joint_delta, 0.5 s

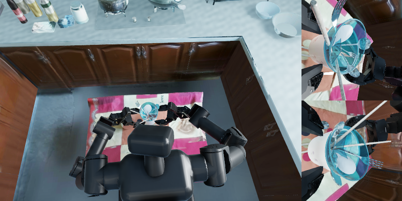R joints -27 -45 52 -94 -27 10 38, 427 -39 118, 18 84 -52, 98 -22 0, 73. L joints -9 30 -24 -98 4 19 -54, 425 44 121, 23 -83 -52, -97 -26 0, 71. Camera -87 8 1336, 47 -2 -88, -8 -100 -2

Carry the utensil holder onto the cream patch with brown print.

R567425439503478423541494 L466424428489459556533496
